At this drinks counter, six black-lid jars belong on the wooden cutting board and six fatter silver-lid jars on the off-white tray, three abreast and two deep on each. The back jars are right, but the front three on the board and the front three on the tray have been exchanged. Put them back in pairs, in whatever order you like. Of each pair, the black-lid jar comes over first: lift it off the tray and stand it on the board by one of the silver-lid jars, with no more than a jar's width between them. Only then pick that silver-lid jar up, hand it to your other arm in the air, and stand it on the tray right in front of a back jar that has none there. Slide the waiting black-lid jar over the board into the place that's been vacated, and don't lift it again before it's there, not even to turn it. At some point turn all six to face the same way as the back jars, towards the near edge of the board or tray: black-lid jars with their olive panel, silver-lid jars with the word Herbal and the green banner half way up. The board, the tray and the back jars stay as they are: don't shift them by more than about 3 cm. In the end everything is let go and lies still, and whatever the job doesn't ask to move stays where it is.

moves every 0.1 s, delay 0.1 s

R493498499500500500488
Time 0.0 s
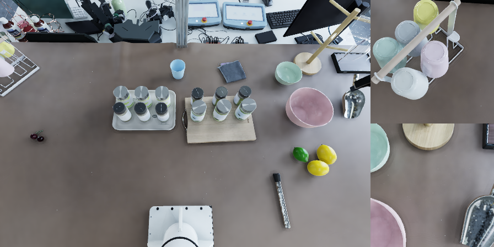C570 R689659346501599511600498506088 L287645358489597521599508514088

R485496499500501500488
R463490496499501500488
R444486494499502500490
R422480492498503500500
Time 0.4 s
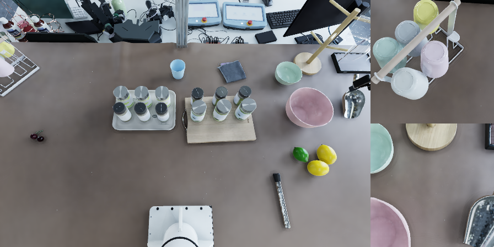C570 R685658346501599511600498505077 L287645358489597521599508514088

R407476490498504500500
R396474489497505500500
R388473489497506500500
R385476489497507500500
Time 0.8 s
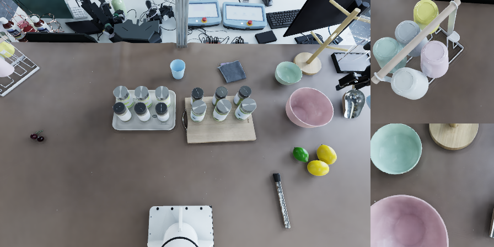C570 R664653344501600509600498502076 L287645358489597521599508514088

R383479488496508500500
R382484488496508501500
R382488488496509501500
R381493487496509501500
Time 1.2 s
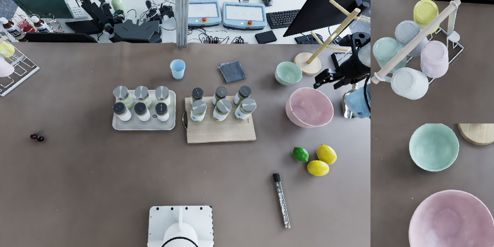C570 R637648342502600506600499496076 L287645358489597521599508514088

R381498487496509501500
R381503487496509501500
R381507487495509501500
R381512487495509501500
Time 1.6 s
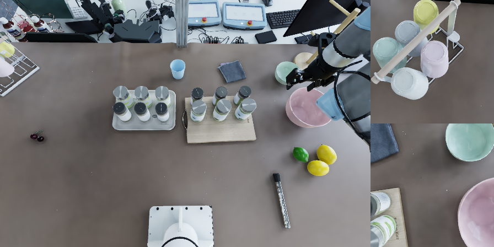C570 R609647339501600502599499488076 L287645358489597521599508514088

R382515488495509501500
R382518488495509501500
R382519488496509501500
R382519487496509501500
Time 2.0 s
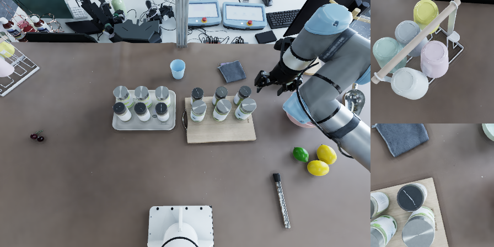C570 R577651336500600497598499480076 L287645358489597521599508514088

R382520487496509501500
R382519487496509501500
R382519487495509501500
R381518488496509502500
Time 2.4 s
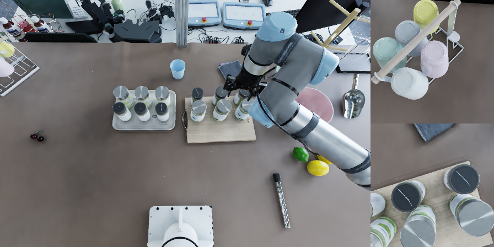C570 R552655334499600494596499474076 L287645358489597521599508514088

R381517488496509502500
R380516488496509502500
R380514487496508502500
R380513487496507502500
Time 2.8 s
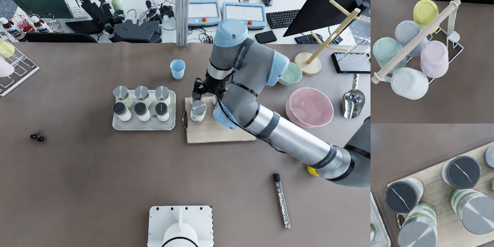C570 R524660332497600491594500466076 L287645358489597521599508514088

R380512487497507502500
R386510488497506501500
R391509488498505501500
R411507490499503501500
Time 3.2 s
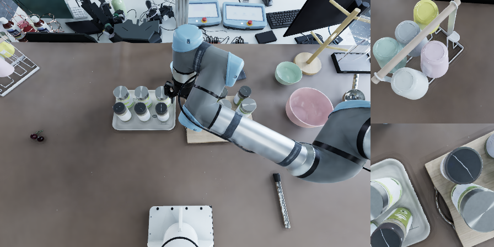C570 R496663329495599488592500461076 L287645358489597521599508514088

R430505492
R454502494
R472501496
R484500498
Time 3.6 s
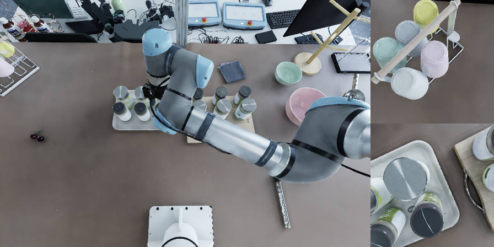C570 R478665327495599488591500459076 L287645358489597521599508514088

R491499499
R495499499
R496499499
R498499500
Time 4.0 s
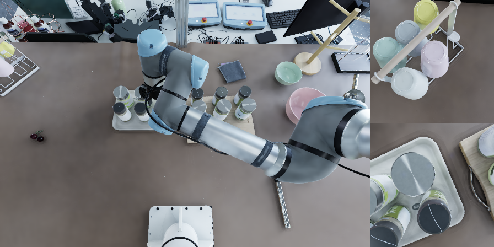C570 R476665327494599488591500459076 L287645358489597521599508514088

hold
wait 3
R501504504499504500500
R501508509499508500500
R502523517499514500500
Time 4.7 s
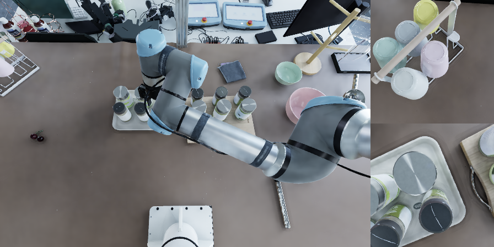C570 R475665327494599488591500458076 L287645358489597521599508514088

R503536524500518500500
R503544523500518500500
R502549518500516500500
R502542512500512500500
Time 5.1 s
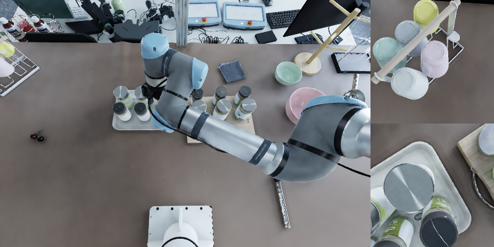C570 R476672331493599488585500447076 L287645358489597521599508514088

R501534507500507500500
R500523502500504500500
R501514501
R500508500500501500460
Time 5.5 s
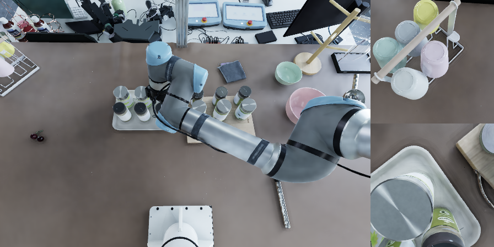C570 R476681334492599489581500441076 L287645358489597521599508514088

R500504500500500500460
R501503500500500500460
hold
R501498499500500500460
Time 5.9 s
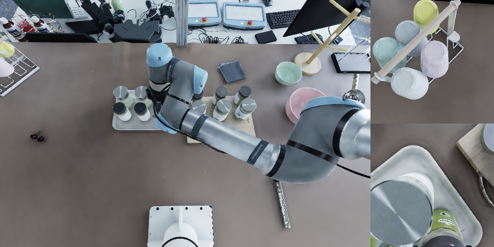C570 R476682334492599489580500441059 L287645358489597521599508514088

R501495499500500500460
R501486497500500500460
R501478495500500500460
R503466493
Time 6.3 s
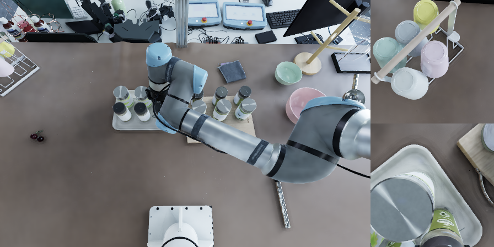C570 R475681333491599489580500441057 L287645358489597521599508514088

R504455491500498499490
R509445489500492499490
R513438487500486499490
R521438485500474500490
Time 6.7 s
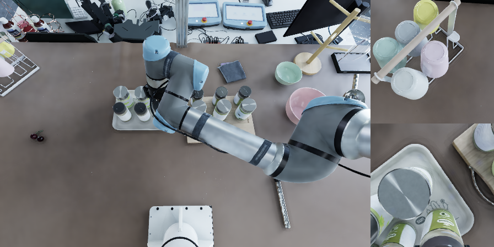C570 R476671331492599489582500443057 L287645358489597521599508514088

R528439484500465500490
R537445483500452500490
R545450483500442500490
R554459483500431500490
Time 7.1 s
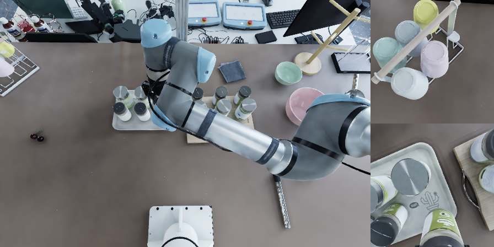C570 R482655326496599487596500473057 L287645358489597521599508514088

R561467483500423500490
R567476484500417499490
R572483484500413499490
R575490485500411499490
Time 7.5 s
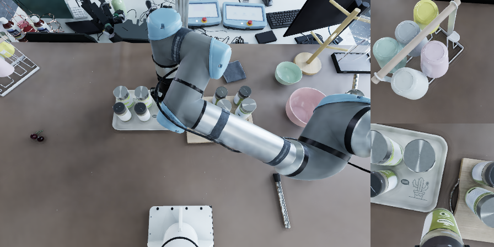C570 R493648323503599487597500526057 L287645358489597521599508514088

R578494485500409499490
R580497486500407499490
R581499485499405499490
R582500485499404499490
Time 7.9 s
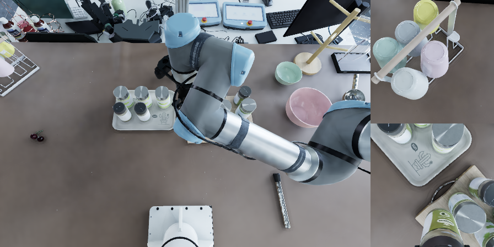C570 R510646320511599493558500582057 L287645358489597521599508514088

R582501484500403499490
R583501484500402499490
R583501484500402499490
R582502485500401499490
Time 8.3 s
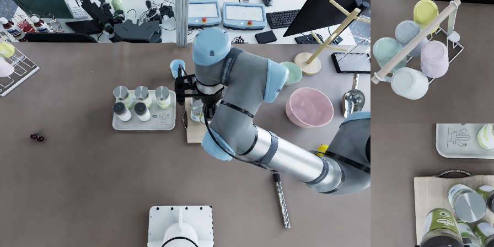C570 R529647316513599503480500598057 L287645358489597521599508514088

R582504485500401499490
R582507486501402499490
R582510488501403499490
R579517491501409500490
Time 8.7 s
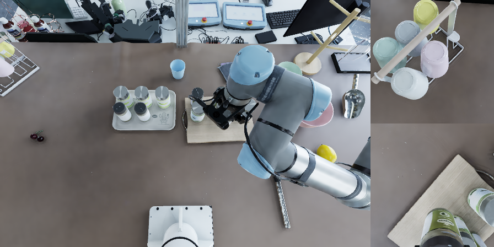C570 R544648313509599510425500566057 L287645358489597521599508514088

R576524493501415500490
R566533497501427500490
R555540501501439500490
R542549505501455500490
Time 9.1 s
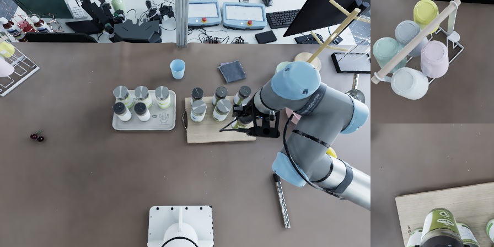C570 R561653312500599514400500504057 L287645358489597521599508514088

R532555509500468500490
R523556509500480500490
R518554509500489500490
R513545506500494500490
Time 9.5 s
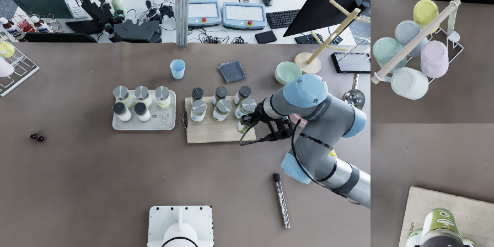C570 R569666313496599514404500473057 L287645358489597521599508514088

R509538504
R506528503
R504521501
R503513501
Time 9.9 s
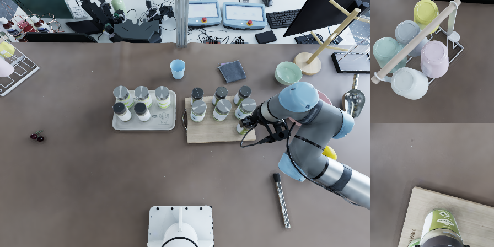C570 R571675315495599513405500469057 L287645358489597521599508514088

R502508500
R502504500
R502502500
R502501500
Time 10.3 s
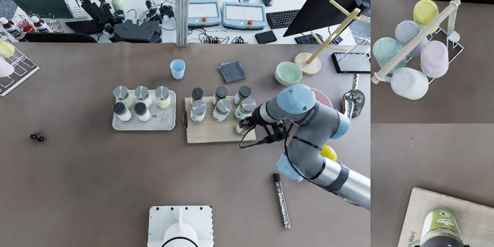C570 R571678315495599513405500469057 L287645358489597521599508514088

R502501500
hold
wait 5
R500499500500500500514
R500499500500500500514
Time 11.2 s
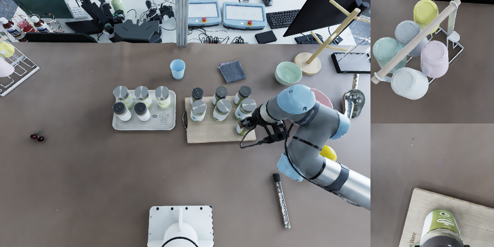C570 R572678315495599513405500469057 L287645358489597521599508514088

R500493500500501500514
R500487501500501500514
R501473508500514500529
R502460516500527500518
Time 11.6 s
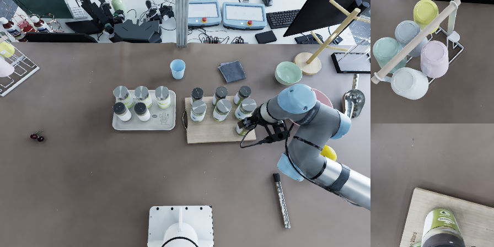C570 R572677315496599513405500470071 L287645358489597521599508514088

R504453536500545500518
R507451553500559500518
R509455563500568500500
R511461568500574500500
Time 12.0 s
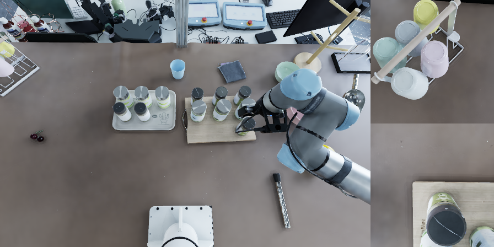C570 R573667322500599514400500501088 L287645358489597521599508514088

R509470557500567500500
R507477546500558500500
R504485530500540500500
R502491518500525500500
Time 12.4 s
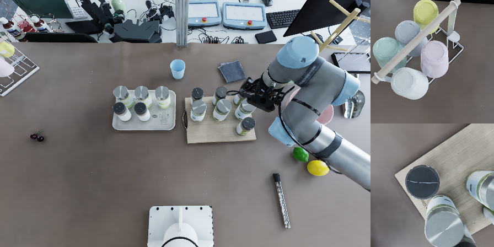C570 R576659337508599511419500559088 L287645358489597521599508514088

R501495510500514500500
R500497505500507500500
R500499502
R499499501
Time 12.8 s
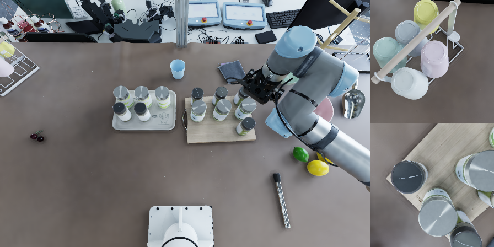C570 R576658340510599510426500568088 L287645358489597521599508514088

hold
hold
hold
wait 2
R498506496
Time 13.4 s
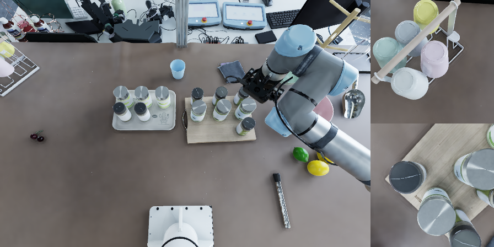C570 R576657340510599510427500568088 L287645358489597521599508514088

R497511494
R494528488 L507500497
R492543484 L514499493
R493552485 L536498483
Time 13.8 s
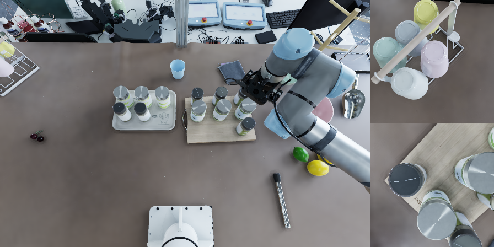C570 R575660339509599510426500568088 L287645358489597521599508514088

R495556488 L555496475
R497548492 L575495465
R499538495 L590494458
R500526497 L599493454502501500500
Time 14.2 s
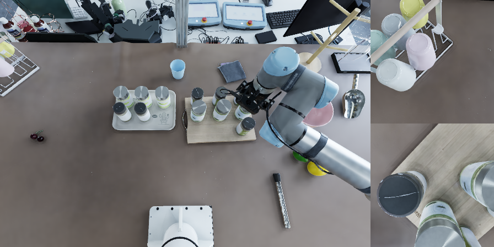C570 R573672336509599510426500568088 L299645353489597521599508514088

R501516498 L605493451504501500500
R501510499500500500460 L608493452507503500500
R501506499500500500460 L610494452509503500500
R501504500500500500460 L611495455512505500500
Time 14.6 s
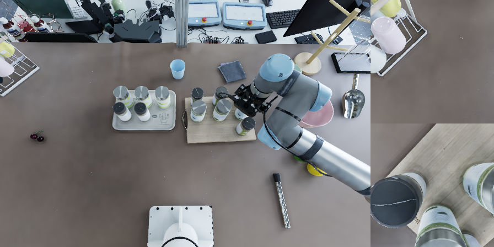C570 R573676335509599510426500568088 L323643342489597524599508513088

R501503500 L613495457514506500500
R501493499500500500460 L614497461517507500500
R501485498500500500460 L616498464518508499500
R501462496500501500460 L617499468519508499500
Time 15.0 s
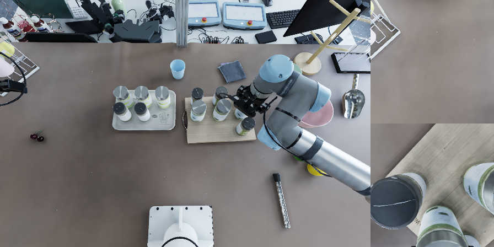C570 R573677335509599510426500567065 L350643332490593534599507509088

R501439495500502500460 L618500470520508498500
R497416495500509500490 L619502473520508498500
R492400494500516500490 L619503476520508498500
R472403495500530500490 L620505478520508497500
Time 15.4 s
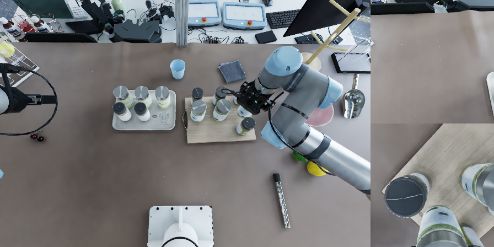C570 R573665334510599510428500570065 L378644325493587550600506503088

R454411496500542500490 L621505480520508497500
R429435498501552500490 L621506481520508497500
R410456501501559500490 L621507482520508496500
R396474503501563500490 L621507485520508496500
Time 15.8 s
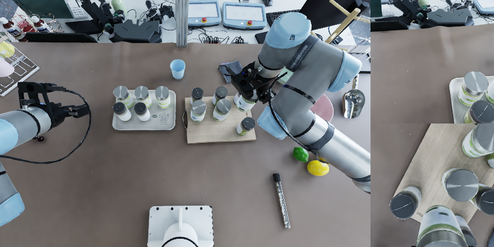C570 R564645333513599506453500588065 L407645320498577564600504497088

R387487503500565500490 L621508487520508496500
R382493504500566500490 L621510490520508496500
R380496504500567500490 L621510493520508496500
R379498504500567500490 L621511496519508496500
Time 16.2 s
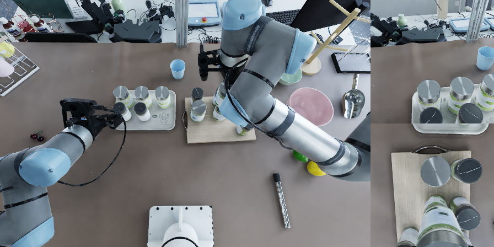C570 R538642335514599499505500600065 L435647317506565575600502491088

R378498504500567500490 L621511499517507496500
R383498504500562500490 L616511502515506497500
R388498504500558500490 L610511504512505497500
R409497503500546500490 L590509505509504498500
